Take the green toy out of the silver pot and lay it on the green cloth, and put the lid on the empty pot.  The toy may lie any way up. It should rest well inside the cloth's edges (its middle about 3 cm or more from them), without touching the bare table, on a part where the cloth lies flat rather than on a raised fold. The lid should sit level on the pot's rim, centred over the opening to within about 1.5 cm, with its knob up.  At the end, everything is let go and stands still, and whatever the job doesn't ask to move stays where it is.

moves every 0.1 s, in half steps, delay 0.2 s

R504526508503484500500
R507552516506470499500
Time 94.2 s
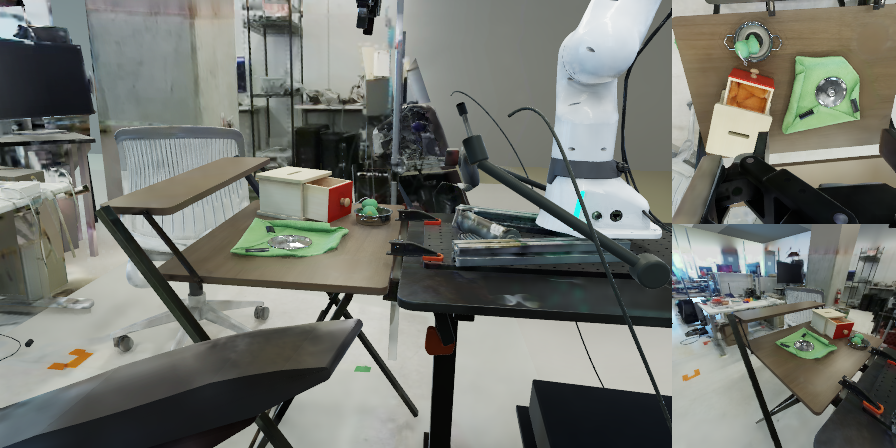C516 R515481553486599496479493402088e634410508

R509576523508456499500
R512590530511450499500
R512592530514446499490
R510590529513444500490
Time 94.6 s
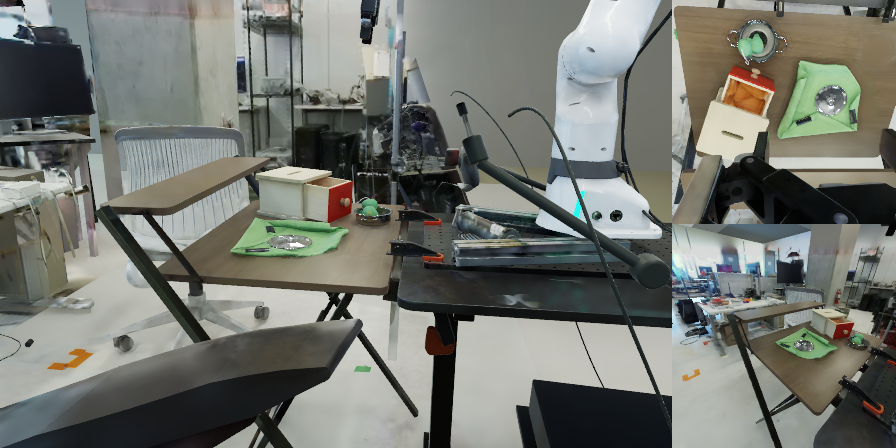C516 R516488554488599496493495400088e634410509

R511588527513444500486
R511586527513442500494
R511586527513442500489
R511586527513442500494
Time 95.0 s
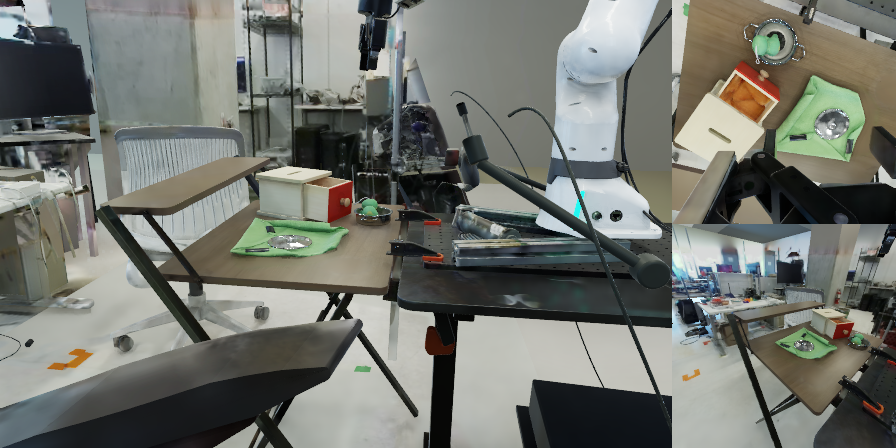C516 R518502558490599498519500402074e631410511

R510588529513444500489
R510588529513444500494
R509588528513444500491
R509586528513444500500
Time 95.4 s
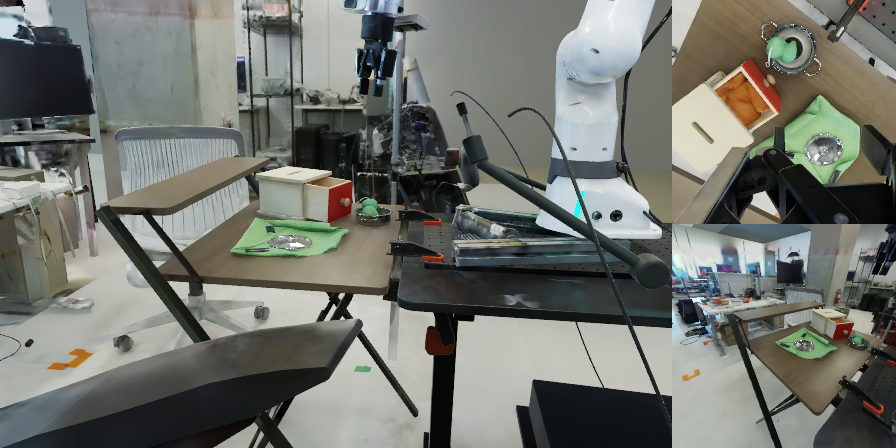C516 R520515562491600501545505411061e628409513

R509586528513442500500
R507586529513442500500
R506586528513442500500
R506588528514444499500
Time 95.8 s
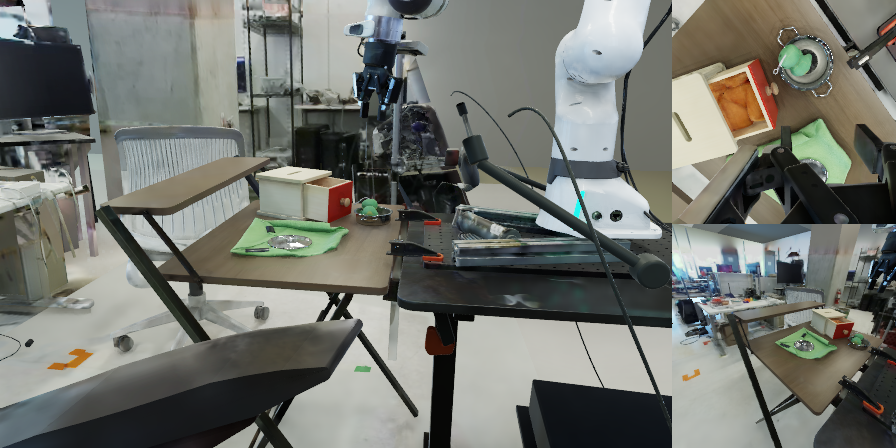C516 R522528566491599503568509427055e622409516

R503588528514444499500
R503590528514444499500
R501590527513444497500
R500590526511444499500
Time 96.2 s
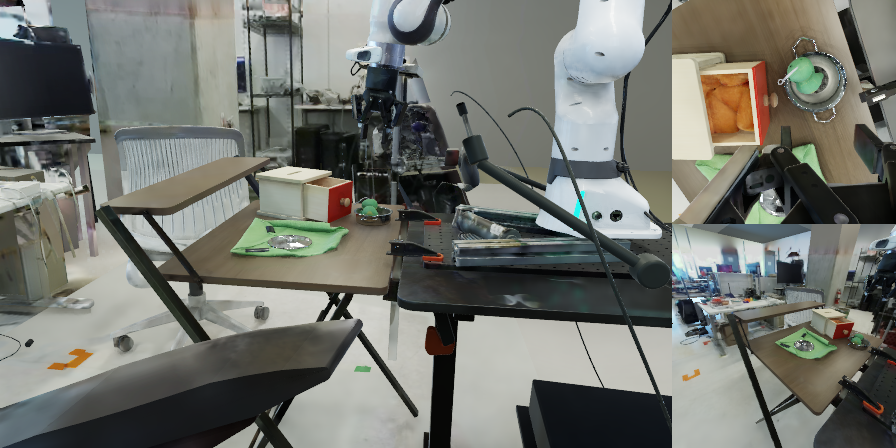C516 R523541570490599507585512449055e613410518

R497588526510446500500
R495584525510450500500
R496564520508460499500
R493554515506474499500
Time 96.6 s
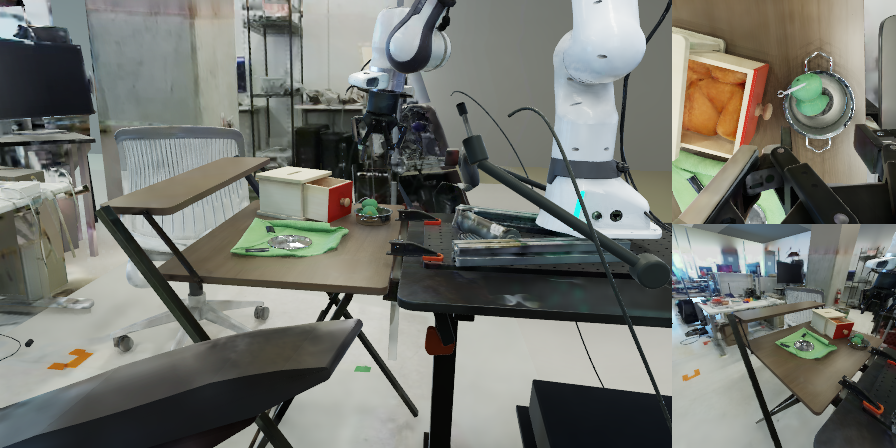C516 R524555574489599509596513476055e602412520

R489544514504482501500
R487536516503488503500
R488530518503492503500
R489526517503494503500
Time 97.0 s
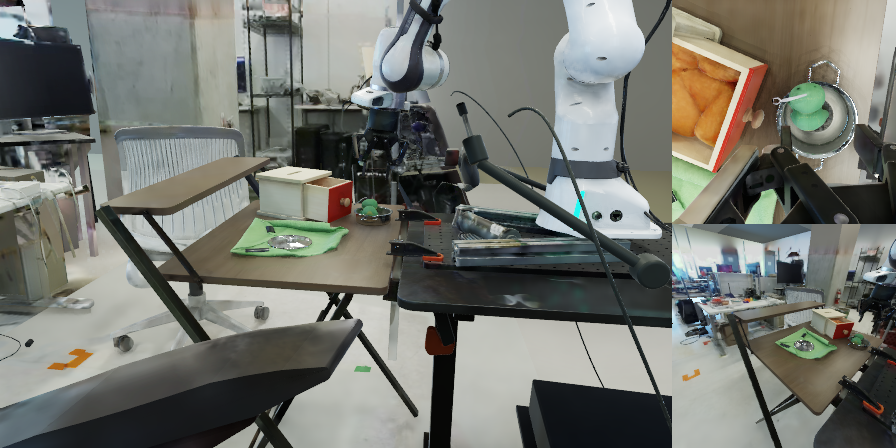C516 R525564575489599510599512489055e592415521

R487522516
R487520513
R487518513500496503500
R489518514
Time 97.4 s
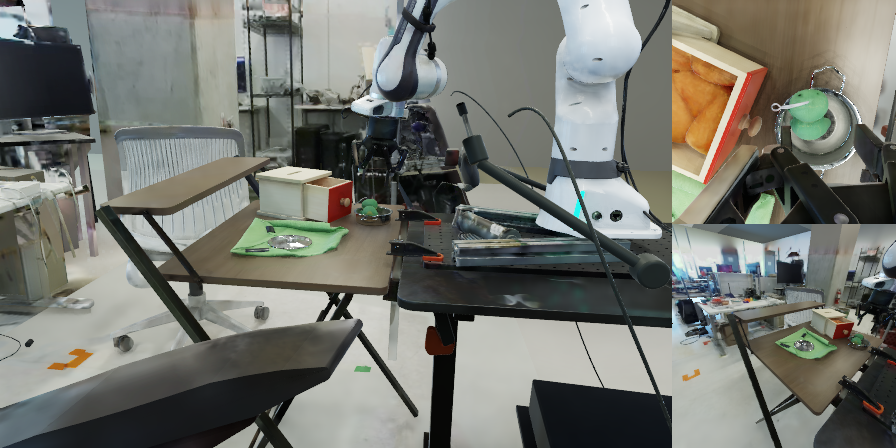C516 R524568576489599511599512492055e588417523

R489512514
R490506512
R490502510
R489498507
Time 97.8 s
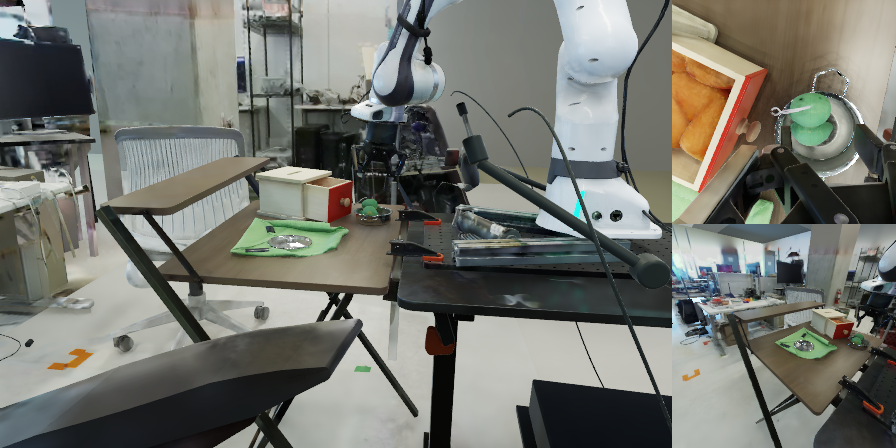C516 R524571577489599510599512493055e585419524

R489498507
R492498506
R496500505
hold
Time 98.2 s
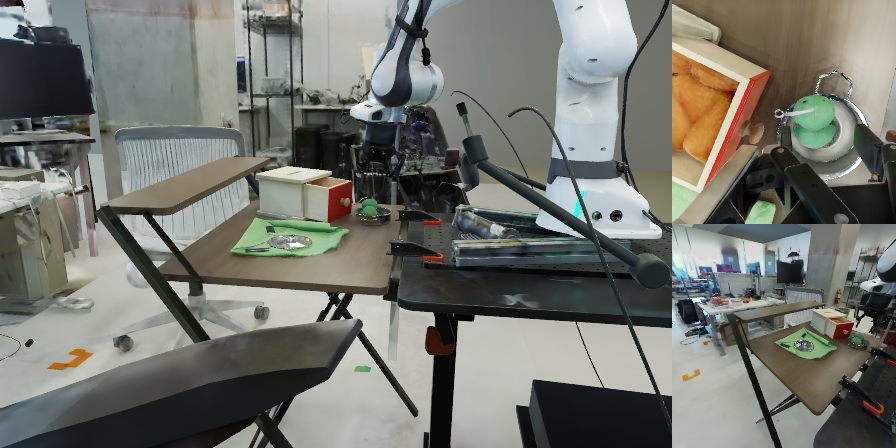C516 R523571577488599510599513494055e585419524

hold
hold
hold
hold
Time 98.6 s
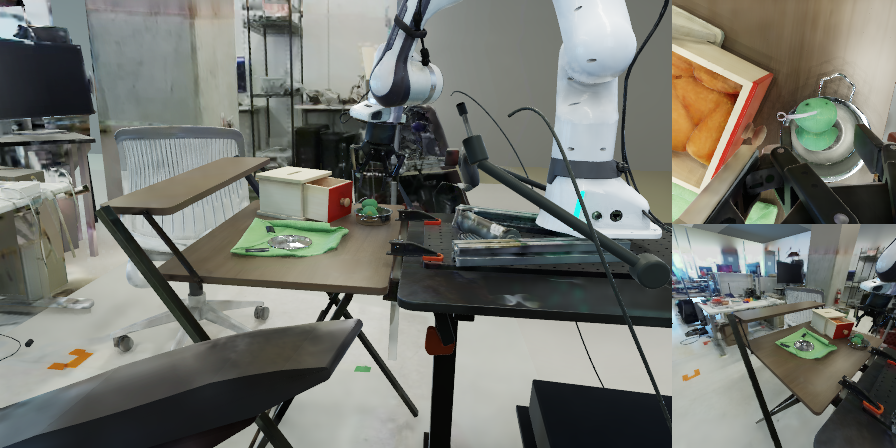C516 R523571578487599510599513494055e584420525

R499518502
R499532502
R497542503
R499538504
R498534506
R495528506
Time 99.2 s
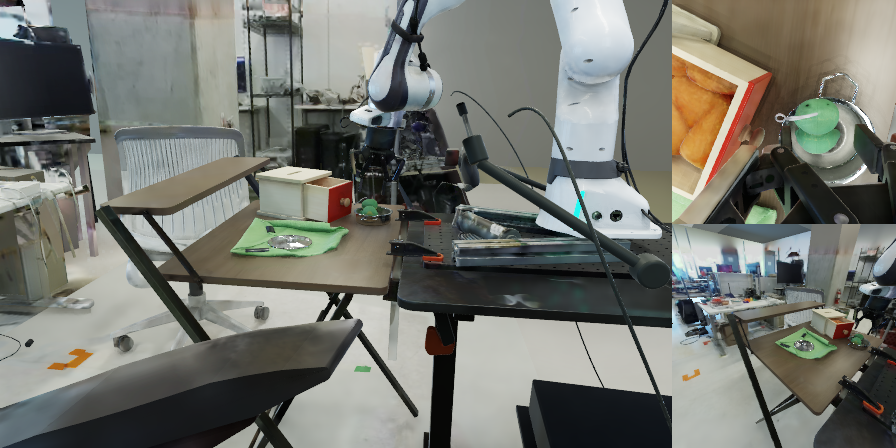C516 R523574578487599510599514494055e582421526

R493524505
R495522503
R495520503
R496520505
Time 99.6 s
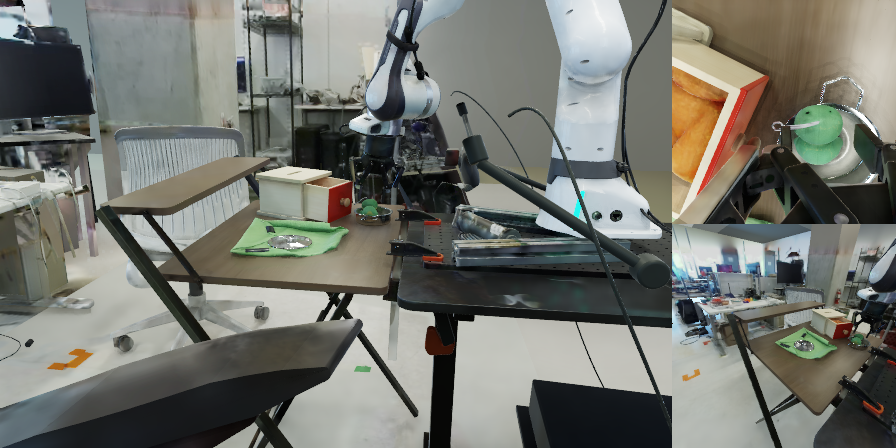C516 R522579578488599510599513494055e579424529

R496518505
R497512503
R497506503
hold
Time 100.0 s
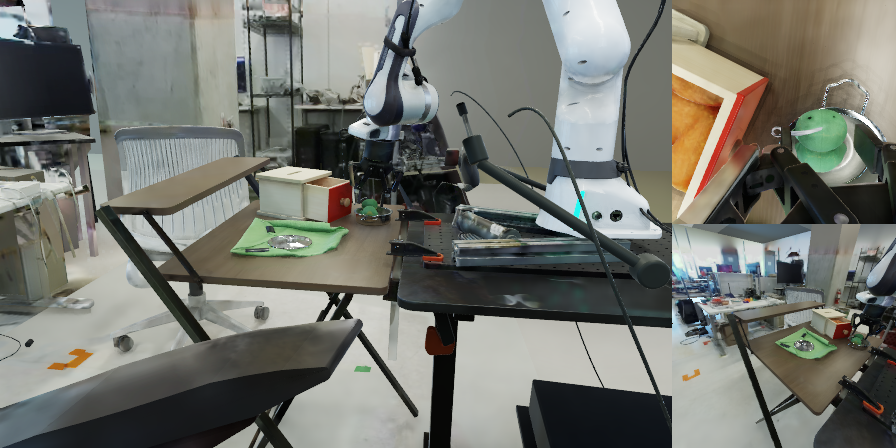C516 R522582579488599510599513494055e577426531

hold
hold
hold
hold
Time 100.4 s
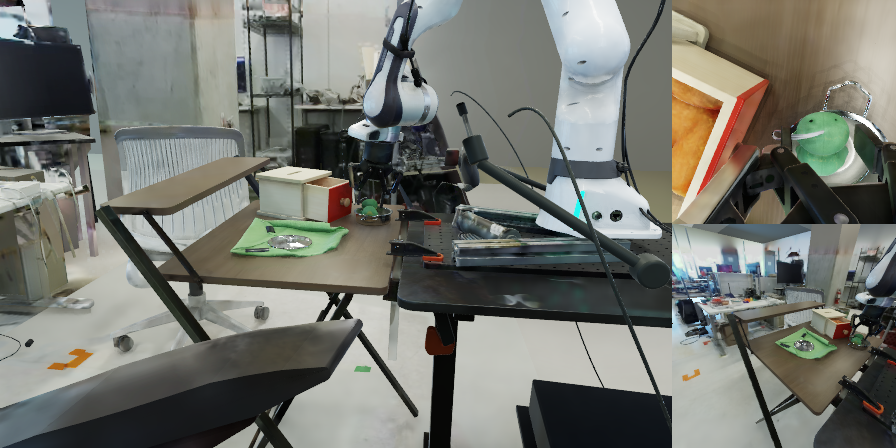C516 R522582579488599510599513494055e576426531

hold
R501500498500498500460
R501500498500498500460
R501500498500500500460
R500500500500500500460
R501500498500500500468
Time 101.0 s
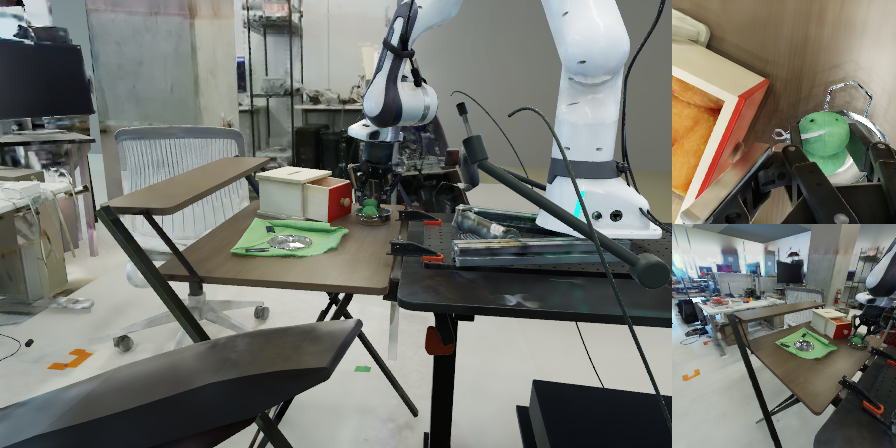C516 R522582579487599510599513494036e576426531

R501500498500500500472
R501500498500500500472
R500500500500500500472
hold
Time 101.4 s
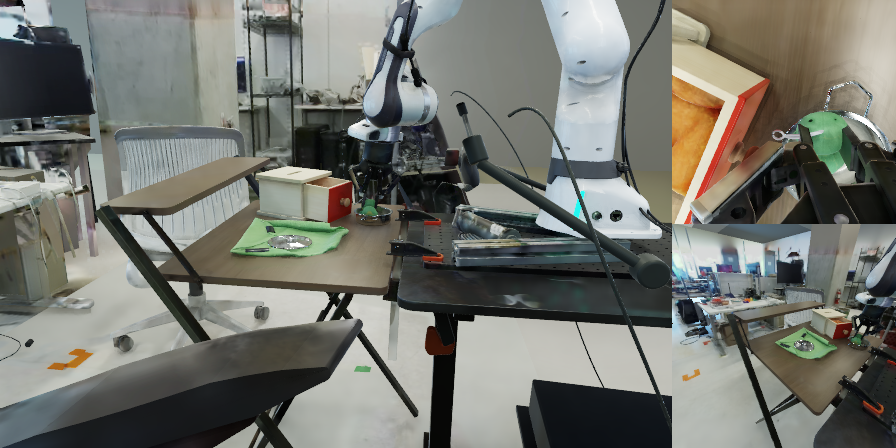C516 R522582579487599510599513494027e576426531

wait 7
R504466495
R505430491
R504402483500516500490
R504384470498530499490
R497390443496544499490
R491406423494550501490
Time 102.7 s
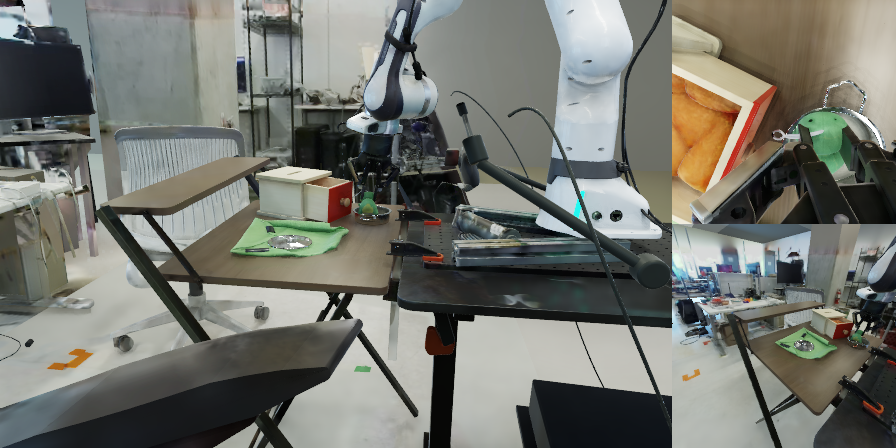C516 R521576581487598513599514491027e579423527

R481436410494552501490
R475460405494554498490
R468478409495556496490
R462486417497556497490
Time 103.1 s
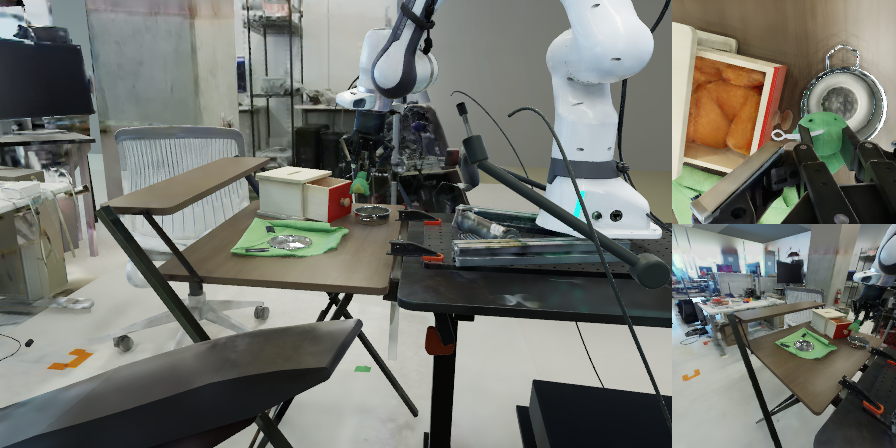C516 R516563572489598515594515469027e587417517

R452488430500556497490
R443488440501556496490
R433492456502556494490
R425498465503556493490
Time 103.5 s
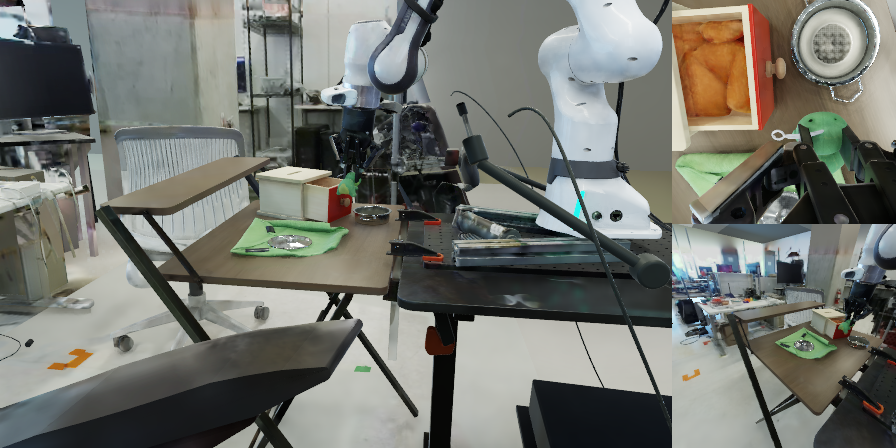C516 R509561557492599514582514444027e587416512

R416504476505556494490
R410508478502558494490
R406514480502558494490
R401516482502558494490
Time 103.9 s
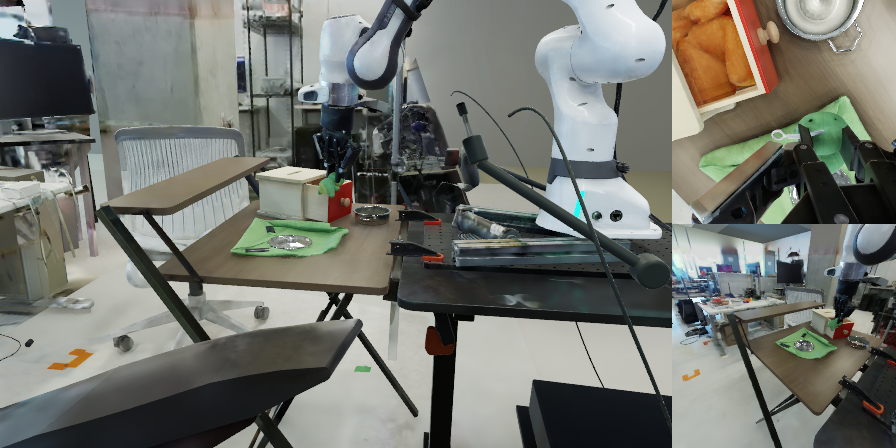C516 R498560550497599515564514424027e581419507

R403526483504558495490
R405536484504558495490
R418554487502556494490
R432564491503552493490
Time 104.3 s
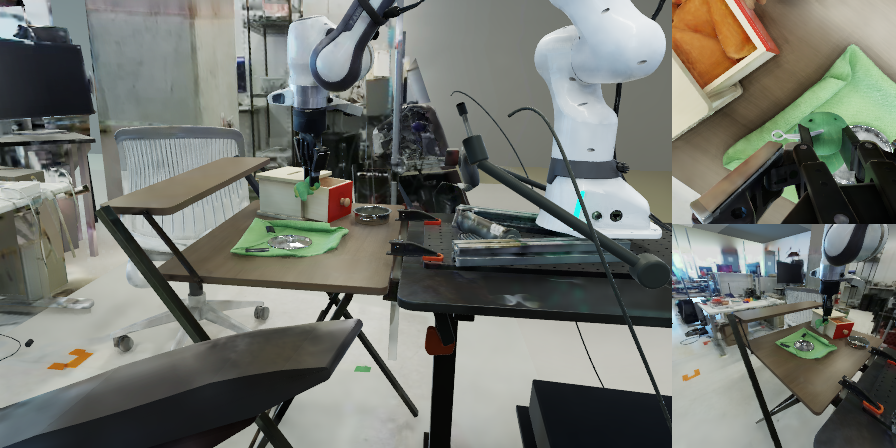C516 R484562546501599514541513410027e571426502

R451558496502542494490
R467554502502530494490
R481546505501520496490
R487536503501516496490
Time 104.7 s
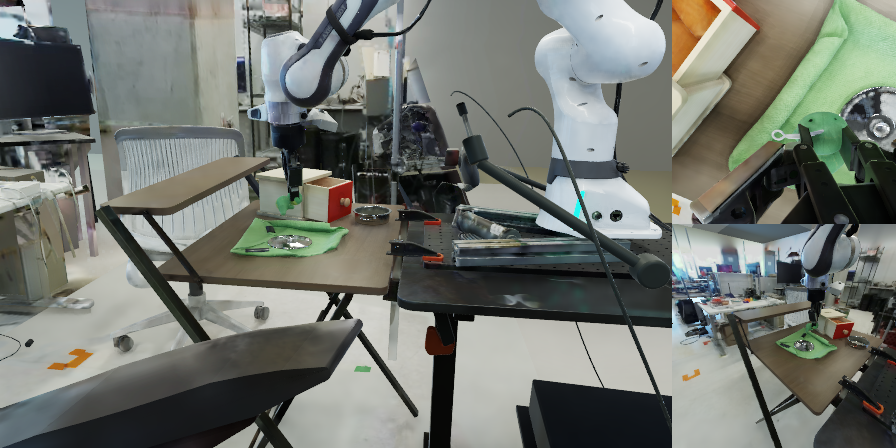C516 R475570544505599514520513403027e561435498

R490528502501512496490
R492522501500510497490
R493520499500508497490
R493518499501508498490
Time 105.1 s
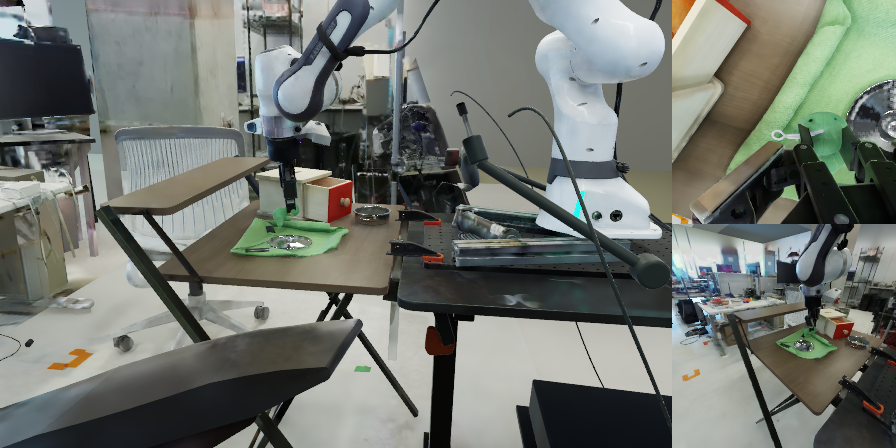C516 R474576544507599514514513402027e557441498

R493518499501508498490
R492518501501508498490
R492514501500508500490
R492508501500508500490
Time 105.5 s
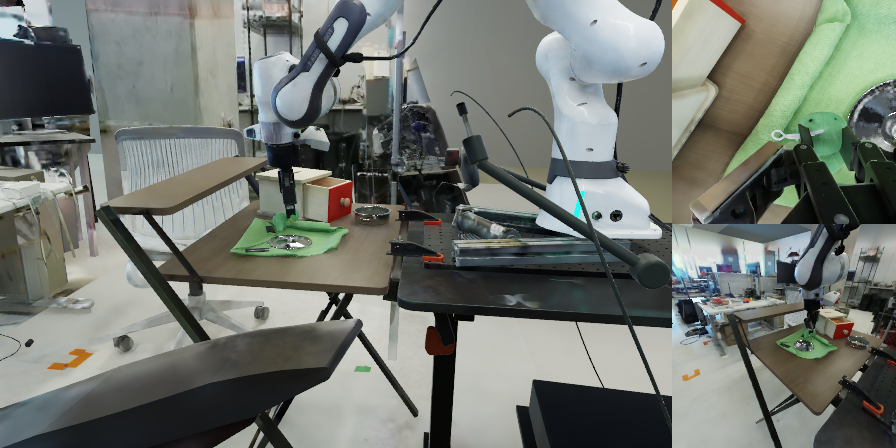C516 R474579544508599514513513402027e555443498

R492502501500506500490
R492500501
R492498501
R494498501
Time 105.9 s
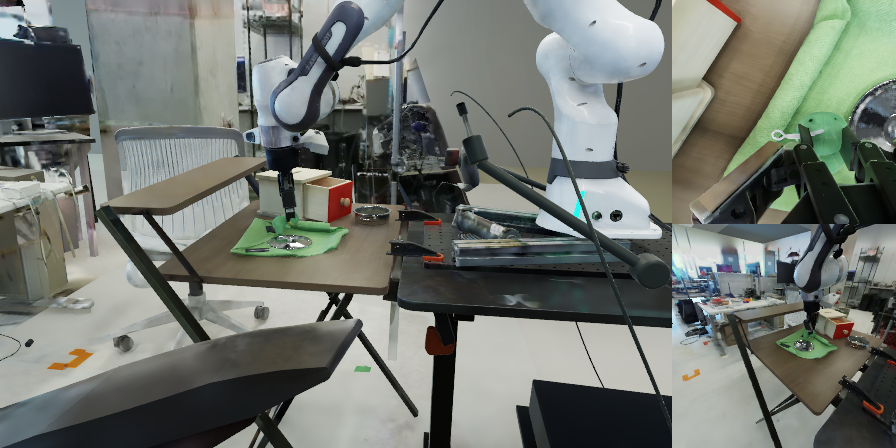C516 R474581544508599514512513402027e554444498

R496500502
hold
hold
hold
